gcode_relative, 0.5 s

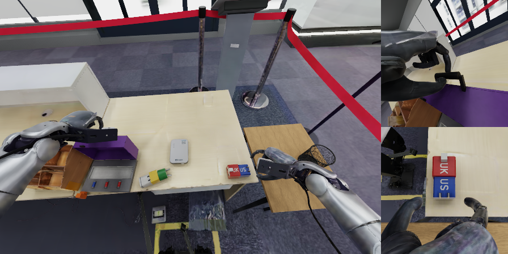R 420 -286 78, -1 50 -87, 100 4 0, 68, tips 72 67 133, 63 156 132, 38 110 68, 21 117 74, -1 120 70. L 550 335 180, 15 0 -99, -99 3 -15, 13, tips 54 -117 126, 41 -138 134, 17 -116 74, -1 -125 83, -22 -128 77. Camera 227 -33 638, 58 1 -82, -3 -100 -3

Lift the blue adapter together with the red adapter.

T1 G91 G1 X-0.1 Y0.4 Z0.0 A0.0 B0.0 C0.0 S71.7
T2 G91 G1 X12.2 Y0.1 Z-5.8 A0.0 B0.4 C0.0 S5.9
